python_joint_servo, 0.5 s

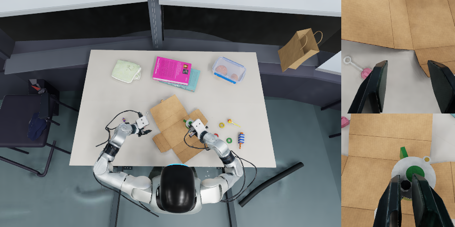R joints -36 -49 12 -26 63 63 -1, 325 -85 119, 61 54 -58, 64 -76 -3, 10. L joints -56 81 -45 -5 -56 35 -47, 312 147 120, 30 -63 -72, -89 -46 3, 43. Camera 57 32 1079, 33 -1 -94, 2 -100 1
right.servo_j([-0.624, -0.854, 0.206, -0.457, 1.104, 1.102, -0.015])
right.gripper.move(0.010)
left.servo_j([-0.969, 1.417, -0.781, -0.091, -0.983, 0.608, -0.819])
left.gripper.move(0.043)

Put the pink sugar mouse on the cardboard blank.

right.servo_j([-0.646, -0.922, 0.170, -0.257, 1.025, 1.044, 0.085])
right.gripper.move(0.004)
left.servo_j([-0.962, 1.422, -0.732, -0.125, -1.128, 0.739, -0.587])
left.gripper.move(0.044)
